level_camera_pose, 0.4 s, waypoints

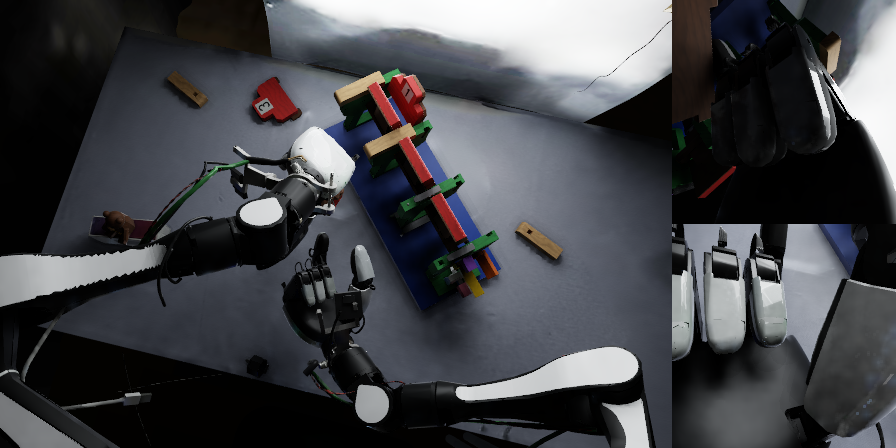R 5 823 169, 47 1 88, 74 -56 -39, 52, tips 42 112 73, 47 33 79, 26 78 11, 41 75 -2, 54 74 -18. L -48 845 255, 16 94 -29, 51 17 84, 65, tips 36 -115 78, 38 -25 82, 23 -72 15, 36 -75 1, 52 -72 -12. Camera 985, 0 97 24, 100 0 0
R501706292547501588574444461052t500500500i500500500m500500500r500500500l500500500 L488711314516594471551517584065t500500500i500500500m500500500r500500500l500500500

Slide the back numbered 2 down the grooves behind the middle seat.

R501707291543494590570439463058 L498706311523590464556518581022t500499500i500501500
